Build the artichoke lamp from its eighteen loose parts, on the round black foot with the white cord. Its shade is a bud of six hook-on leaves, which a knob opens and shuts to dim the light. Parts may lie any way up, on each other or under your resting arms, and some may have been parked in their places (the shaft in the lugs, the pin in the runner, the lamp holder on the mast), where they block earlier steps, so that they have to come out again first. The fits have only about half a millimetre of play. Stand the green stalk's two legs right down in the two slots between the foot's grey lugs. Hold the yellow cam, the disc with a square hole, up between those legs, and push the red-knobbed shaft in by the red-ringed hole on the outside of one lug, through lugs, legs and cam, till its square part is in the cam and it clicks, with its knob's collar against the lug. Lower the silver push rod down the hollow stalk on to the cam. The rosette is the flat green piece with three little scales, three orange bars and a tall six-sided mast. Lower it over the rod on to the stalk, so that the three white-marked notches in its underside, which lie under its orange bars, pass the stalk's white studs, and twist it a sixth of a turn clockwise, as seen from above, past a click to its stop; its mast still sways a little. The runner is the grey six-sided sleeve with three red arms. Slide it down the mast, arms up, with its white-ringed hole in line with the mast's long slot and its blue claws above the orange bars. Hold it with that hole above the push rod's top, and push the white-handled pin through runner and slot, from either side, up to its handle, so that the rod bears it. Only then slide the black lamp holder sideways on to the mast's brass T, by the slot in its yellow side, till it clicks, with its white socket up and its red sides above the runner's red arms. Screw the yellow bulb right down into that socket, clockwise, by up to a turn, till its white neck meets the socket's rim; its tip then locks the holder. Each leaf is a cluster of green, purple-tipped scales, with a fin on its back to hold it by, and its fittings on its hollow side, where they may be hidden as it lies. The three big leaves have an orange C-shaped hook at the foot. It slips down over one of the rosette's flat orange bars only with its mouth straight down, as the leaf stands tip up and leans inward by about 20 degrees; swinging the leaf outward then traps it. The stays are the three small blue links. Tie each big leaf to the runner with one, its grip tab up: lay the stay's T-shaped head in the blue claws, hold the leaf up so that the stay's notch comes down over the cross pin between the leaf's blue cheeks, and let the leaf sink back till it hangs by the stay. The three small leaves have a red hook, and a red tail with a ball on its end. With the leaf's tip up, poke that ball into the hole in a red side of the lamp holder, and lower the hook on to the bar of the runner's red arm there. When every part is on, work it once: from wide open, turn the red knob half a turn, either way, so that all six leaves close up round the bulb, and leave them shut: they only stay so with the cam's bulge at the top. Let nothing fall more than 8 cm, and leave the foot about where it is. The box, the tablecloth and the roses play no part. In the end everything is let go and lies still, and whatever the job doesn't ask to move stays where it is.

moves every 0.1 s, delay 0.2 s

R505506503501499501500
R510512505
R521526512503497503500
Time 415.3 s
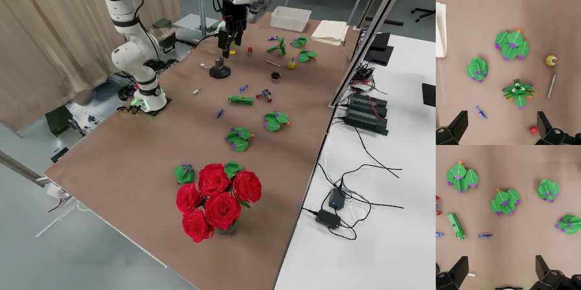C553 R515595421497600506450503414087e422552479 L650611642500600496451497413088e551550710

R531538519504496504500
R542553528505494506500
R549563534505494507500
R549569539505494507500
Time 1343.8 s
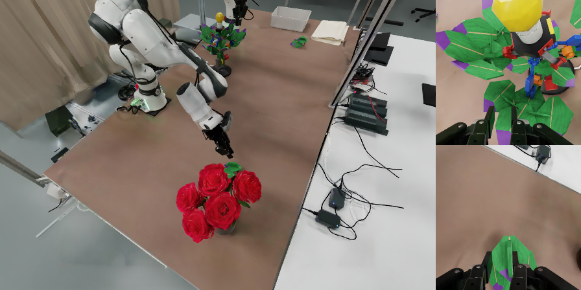C553 R517690376552578466483470406031e419568443 L534641587488586451451538578024e514550730

R485499493495498504500
R485499493495498504500
R484499493495498504500
R485499493495498504500
R485498493495499503500
R486498494496499503500
R486498494496499503500
R488498495496499503500
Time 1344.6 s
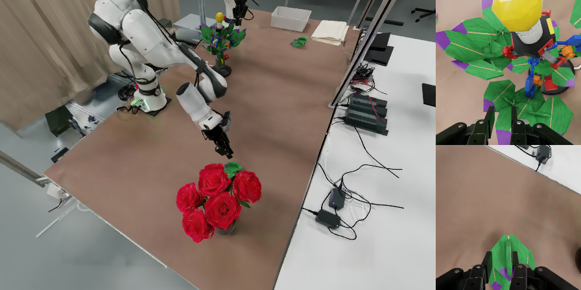C553 R516690375552578465484469406031e419568443 L534641587488586451451538578024e514550730

R488498495496499503500
R488498495496499503500
R488498495496499503500
R488498495496499503500
R489498496497499502500
R491498497
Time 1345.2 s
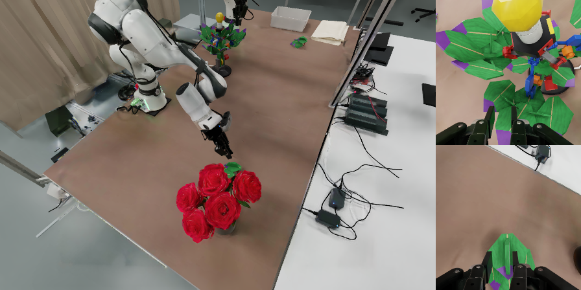C553 R515691375551578465485467407031e419568443 L534641587488586451451538578024e514550730

R494497499
R497496500
R498496501
R499496501
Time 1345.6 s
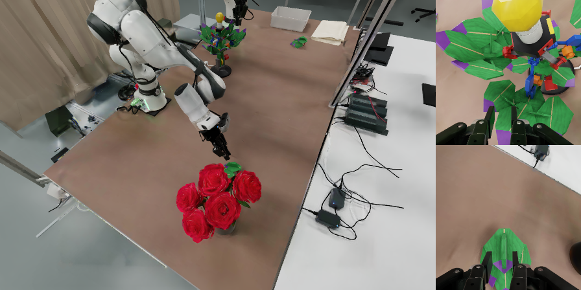C553 R513691374550578464486466407031e418568443 L534641587488586451451538578024e514550730

R499496501
R499496501
R499496501
R499496501
R499496501
R499496501
R498496501
R499497501
R499498502
R499499502
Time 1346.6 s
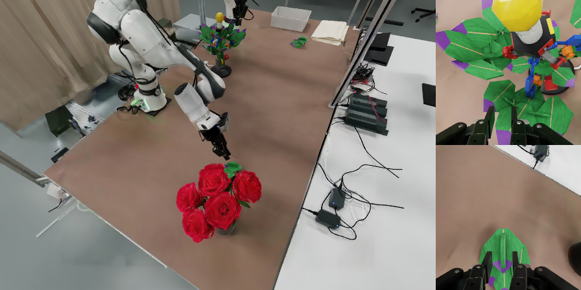C553 R513690374550578463486465407031e418568443 L534641587488586451451538578024e514550730

hold
hold
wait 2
R505506498
R509512495
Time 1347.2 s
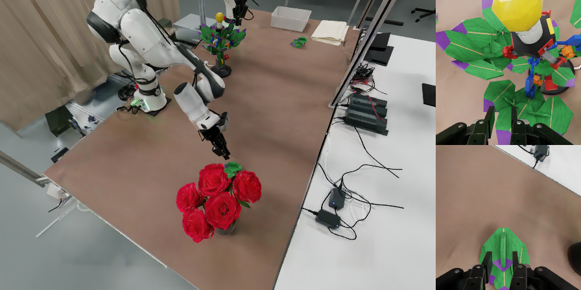C553 R513690374550578463486465407031e418568444 L534641587488586451451538578024e514550730

R513519493
R515523491
R516524489
R517524487
R517523486
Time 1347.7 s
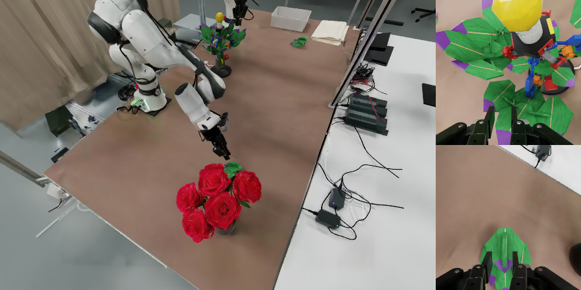C553 R514692374550579464488465407031e419569443 L534641587488586451451538578024e514550730

R516522486
R514519488
R513519489
R513519489
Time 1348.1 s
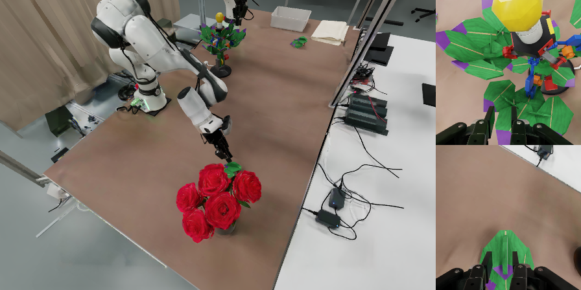C553 R516695373550579464487466407031e421572440 L534641587488586451451538578024e514550730

R513520488
R513520488
R511518489
R510516490
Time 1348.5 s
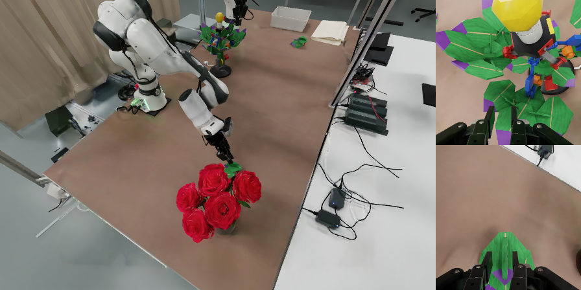C553 R517697372551579464487466407031e422573439 L534641587488586451451538578024e514550730

R508514491
R508513492
R508513492
R507513493
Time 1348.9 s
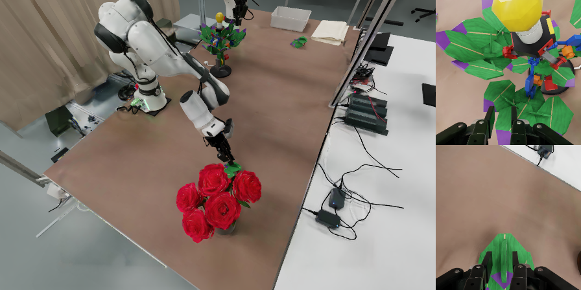C553 R518698371551578464487466407031e423575438 L534641587488586451451538578024e514550730

R507514493
R507514493
R507514493
R507514493
R507514493
R507513494
R506510495
R503505496
R501501497
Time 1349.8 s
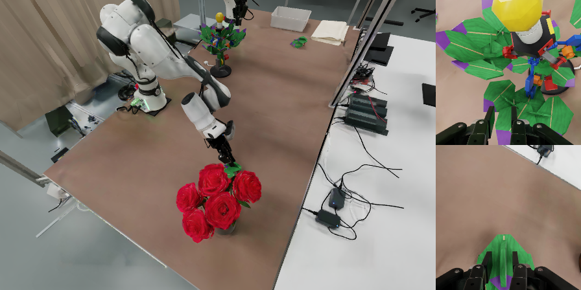C553 R519701370550578464486466407031e425577437 L534641587488586451451538578024e514550730

R500499498
R500498499
hold
R499499500499500501469
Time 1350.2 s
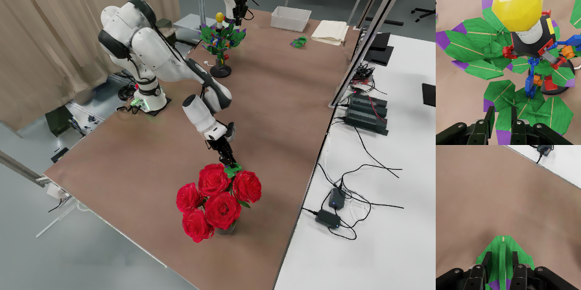C553 R520701369550578463485466407031e425578436 L534641587488586451451538578024e514550730

R499499500499500501469
R499499501500500501471
R500498501500500500488
R499498501500500500492
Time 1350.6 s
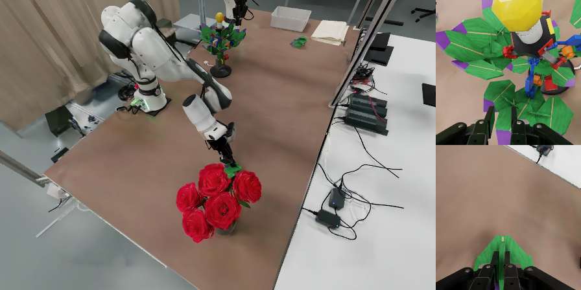C553 R520701369550578463486465407008e426578436 L534641587488586451451538578024e514550730

R499498500500500500492
R499498501500500500493
R499498501
R499498501
R499498501
R499498501
R499498501
R499498501
R499498501
R499498501
R499498501
R499498501
R499498501
R499498501
R499498501
R499499501
R498499501
R498499500
R498499500
R498491501 L498499501
R498484501 L497498502
R500468510 L492496504
R501454520502500499493 L487494506500499499500
R501446544503500499493 L480494509
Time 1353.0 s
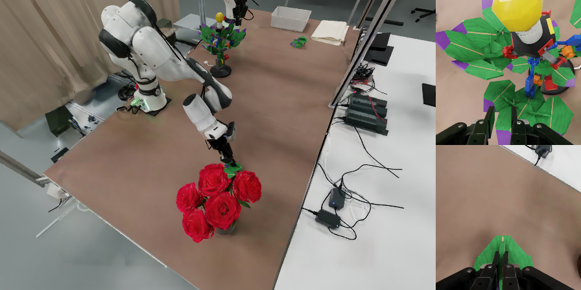C553 R521697369551577462486464408008e425574440 L534641587488586451451538578024e513550730

R500441564504500499492 L476493511
R496445581503498501493 L475494513
R491451589502496503493 L475496514
R499457586499487506493 L477499514
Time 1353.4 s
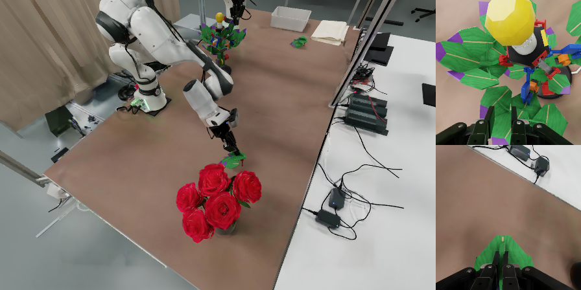C553 R526680385554576464488464407008e423564453 L527640588489586451450538578024e511551732

R510461581496480508493 L479501513
R524460570494473509493 L482502512
R536457563492468509492 L484501510500500501500
R540454560490464509493 L487500508e499502511
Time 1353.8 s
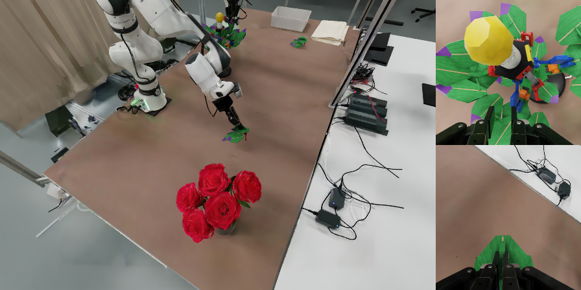C553 R531670407556578472507462408008e421555469 L522641590489587451451538578024e510552735

R541450560488462509493 L489499507
R538446562487461508493 L492498506
R534442563487461508493 L495497504
R524438565486461509492 L498496504
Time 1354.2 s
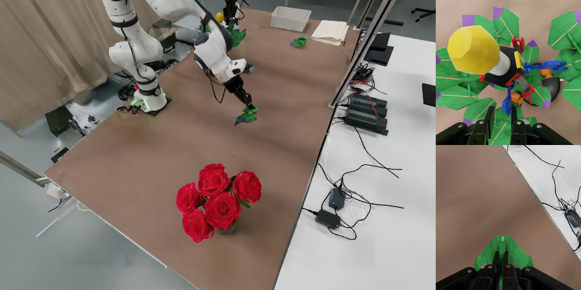C553 R544658427558581486545455423008e419551484 L518642592489587452451537579024e509552736

R517435566484462509493 L499496503
R506431565483463509493 L499496503
R497429563482463509493 L499496503
R485426558481464509492 L499496503
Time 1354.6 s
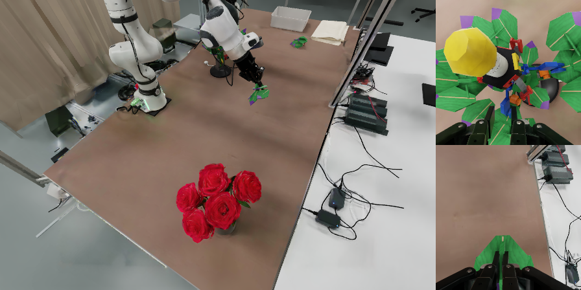C553 R552642449554584499575451456008e416550497 L518642592489587452451537579024e509552736

R477424553480465509493 L499496503
R467422547480467509492 L499496503
R460421543480468509492 L499497503
R456431548480470509493 L500498503
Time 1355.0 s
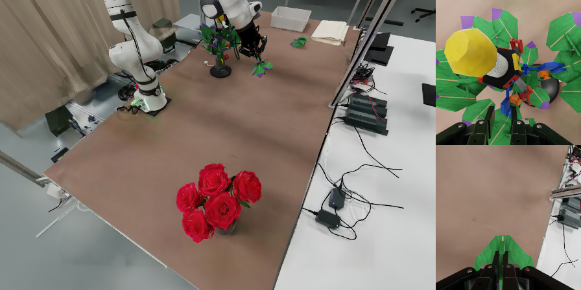C553 R549622469545589503589455498008e408550512 L518641592489587452451537579024e509552736

R454441555480471508492
R457462565480474507492
R460477572480477506492
R463491575480480504493
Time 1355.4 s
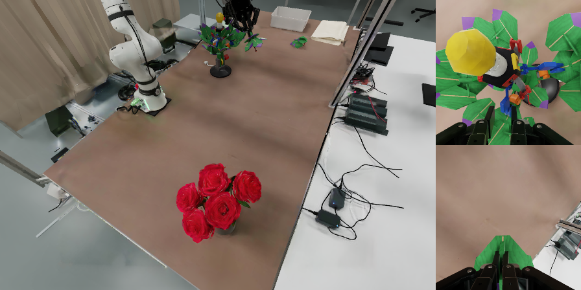C553 R538606488537593498587466535008e398553522 L518641593489587451451538578024e509553738

R465500575480482502493
R463505572479483499492
R461505569479483497492
R458502566479483494492
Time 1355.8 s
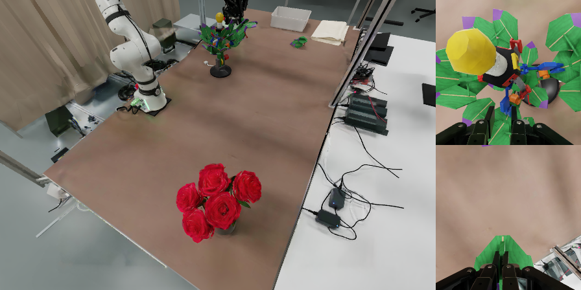C553 R528607519534593489576480562008e384559531 L518641593489586451450538578024e509553738

R457498565479483491493
R454494563479482488493
R452491562480481485493
R448488560482481483492
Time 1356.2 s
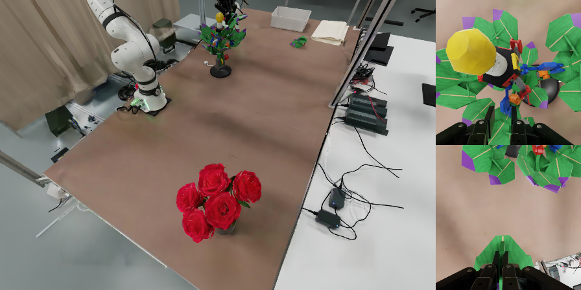C553 R517611540540590480563489577008e371565535 L518641593489586451450538578024e509553738

R446486558483480481493
R442483555485480479493
R440480554486480477492
R437478551489479476492
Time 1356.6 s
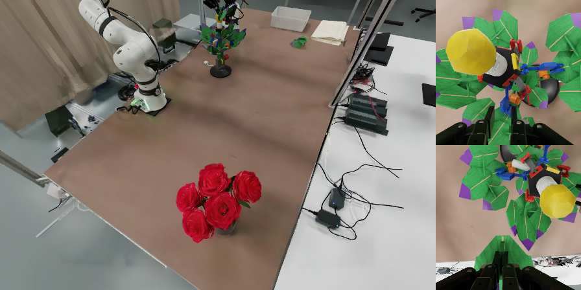C553 R501612563556580477542496591008e353576533 L518641593489586451450538578024e509553738

R435476549491479475492
R431474545494478474493
R429473543496478474493
R425475539499476472493
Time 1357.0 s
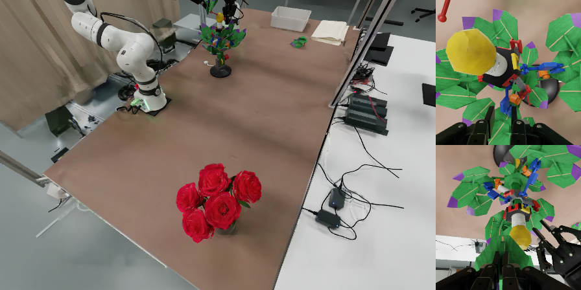C553 R482610583575565486518501598008e336588522 L518641593489586451450538578024e509553738

R423479536501475470492
R452502511503479472493
R483524487505484474492
R514539463505491481493
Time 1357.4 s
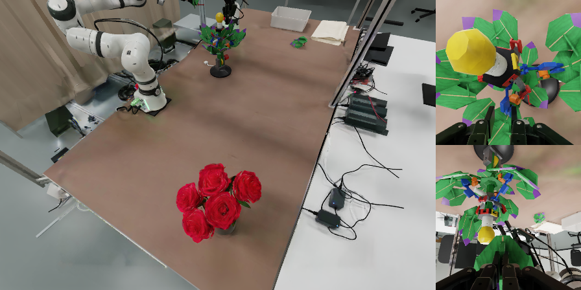C553 R460612598590543509488504599008e324602505 L518641593489586451450538578024e509553738

R531545451505496488492
R529542453505498495492
R521539461505498499493
R511537472505497502493
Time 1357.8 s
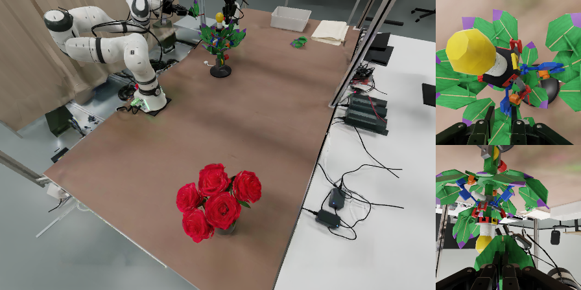C553 R468627586594532512485507599008e321609498 L518641593489586451450538578024e509553738

R505539480505496504493
R506532491506495506492
R509525500506495506493
R510516506506496506493
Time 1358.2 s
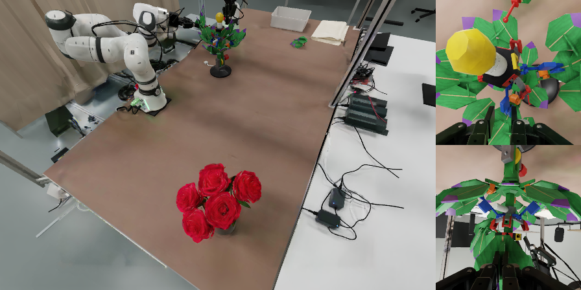C553 R474637575595530513484508598008e321608500 L518641593489586451450538578024e509553738

R512510509506498506493
R507506511505499505493
R501503512505498504493
R495501515504497504493
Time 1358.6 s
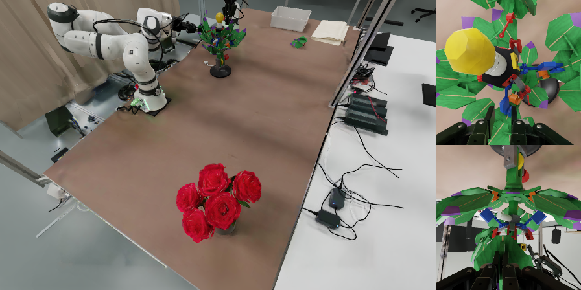C553 R479640573594531514484506598008e323604504 L518641593489587451450538578024e509553738

R492500515504497503493
R492500515504497503493
R492500514503497503493
R492500514503497503492
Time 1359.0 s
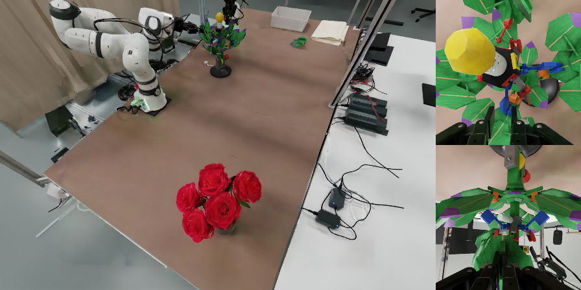C553 R480641574594532514484505599008e324602506 L518641593489587451450538578024e509553738

R492500514503497503493
R492500514503497503492
R492500514503497503493
R493500512503498503493
R495500508503498503492
R497500503503499502492
hold
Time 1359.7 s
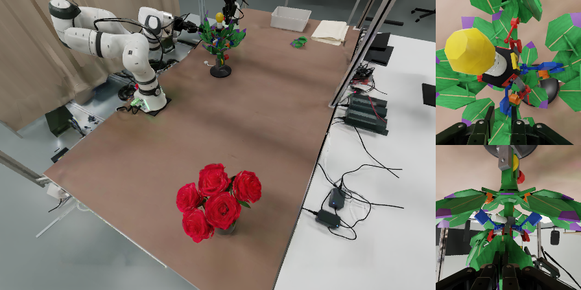C553 R478641577593533516482504598008e324601506 L518641593489586451450538578024e509553738

hold
R499498499
R499498499
R499498499
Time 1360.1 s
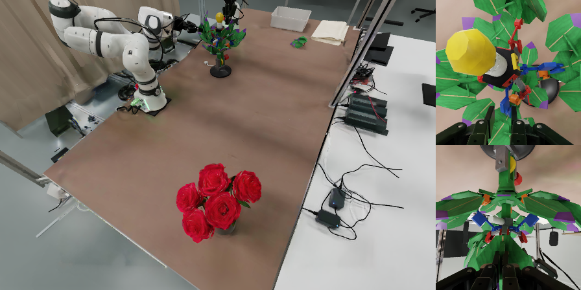C553 R478641577593533517481503598008e325600506 L518641593489586451450538578024e509553738

hold
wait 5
R500501498
R500501498
R500501498
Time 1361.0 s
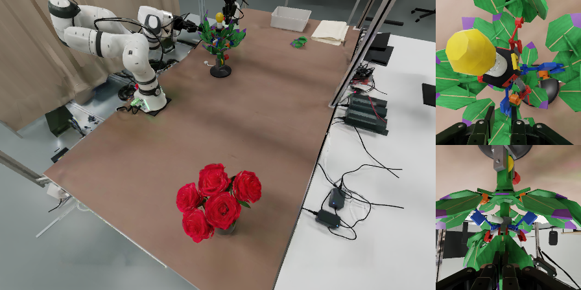C553 R478640577593534517481502598008e325600506 L518641593489586451450538578024e509553738

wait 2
R502500498501499500493
R505500498501497500492
R507500497502496501493
R509502495500496501493
R509505494
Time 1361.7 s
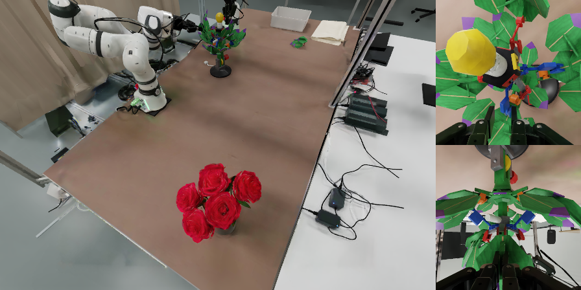C553 R478639578592533521478498598008e325598506 L518641593489586451450538578024e509553738

R508506494
R507505495
R506504496497501499493
R506503496497501498493
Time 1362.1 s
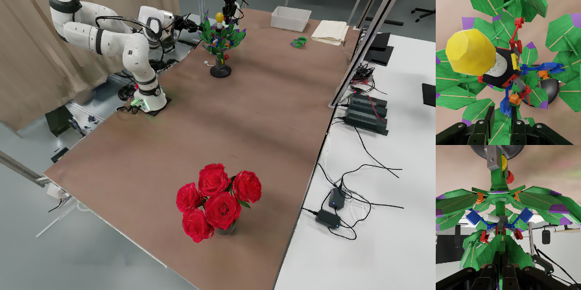C553 R479640577591535524476497597008e327594507 L518641593489586451450538578024e509553738

R506502496497501498493
R506502496497500498493
R506501496497500498493
R506502496497501498493
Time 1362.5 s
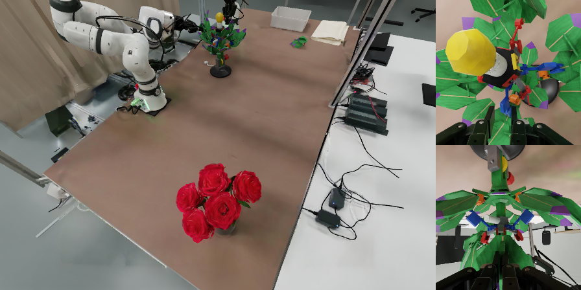C553 R479640577591535524476497597008e327594507 L518641593489586451450538578024e509553738

R506503496497501498492
R506503496497501498492
R505503497497501498493
R505502497497501498493
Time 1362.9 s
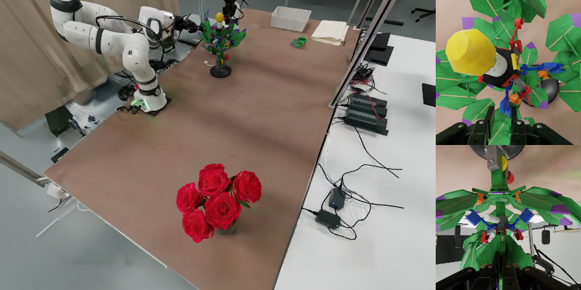C553 R479640577591535524476497597008e327594507 L518641593489586451450538578024e509553738

R505502497497501498492
R505501497497501499493
R506501497497501499493
R506501497497501499493
R506501497497501499493
R505501497497501499493
R505501497497501499493
R504501498
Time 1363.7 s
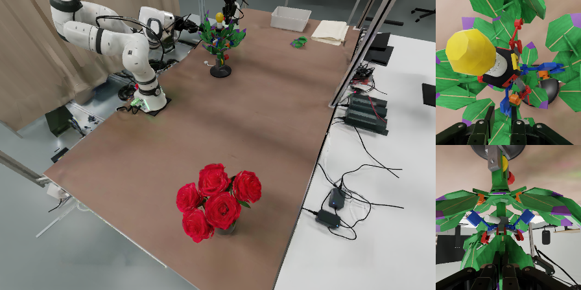C553 R479640577591535523476497597008e327594508 L518641593489586451450538578024e509553738

R503501500
R502501500
R502501501
hold
